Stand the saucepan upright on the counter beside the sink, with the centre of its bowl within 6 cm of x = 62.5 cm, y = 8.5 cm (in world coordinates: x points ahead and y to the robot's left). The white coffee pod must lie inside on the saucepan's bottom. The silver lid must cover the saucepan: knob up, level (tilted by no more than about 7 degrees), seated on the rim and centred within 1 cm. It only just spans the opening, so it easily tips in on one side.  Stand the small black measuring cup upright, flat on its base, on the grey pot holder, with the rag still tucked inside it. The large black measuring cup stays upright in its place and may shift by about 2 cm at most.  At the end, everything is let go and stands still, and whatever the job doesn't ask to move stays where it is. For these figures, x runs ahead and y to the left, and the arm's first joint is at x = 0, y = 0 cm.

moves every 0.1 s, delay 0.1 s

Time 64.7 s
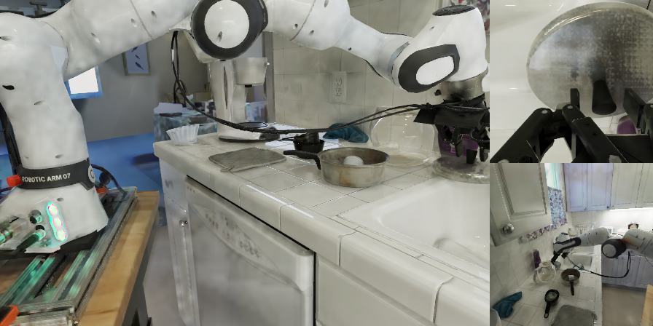C516 R632557438538590523449500586048e490481410

R498500500500500500460
R498500500500500500462
R498500500500500500472
R498500500500500500477
R498500500500500500477
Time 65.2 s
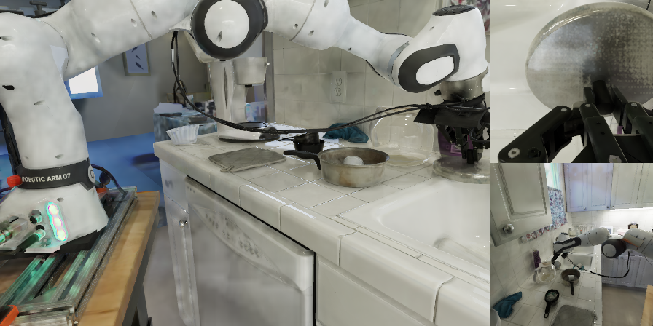C516 R632557438538590523449500586022e490481410

R498500500500500500477
hold
hold
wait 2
R501490494
R502480489
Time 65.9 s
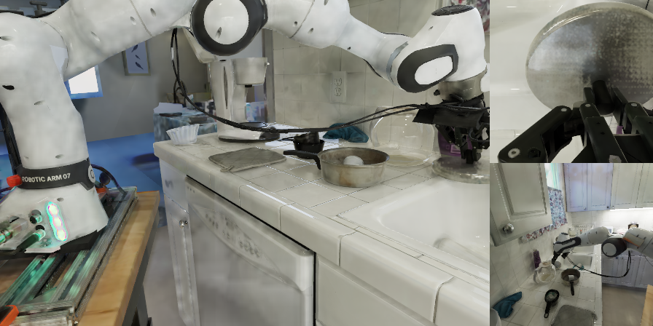C516 R631557438538590523449500586022e489477409

R492466479500498500490
R481455471500497500490
R467458471501494500490
R455464477501493501490
R446473484502492501490
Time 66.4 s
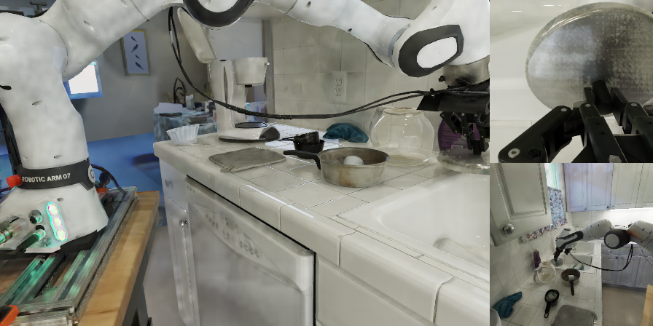C516 R628548430538590521448502585022e487466406

R456483494503493501490
R455485496503493500490
R455485494503493499490
R453483492503493499490
R465483494503494499490
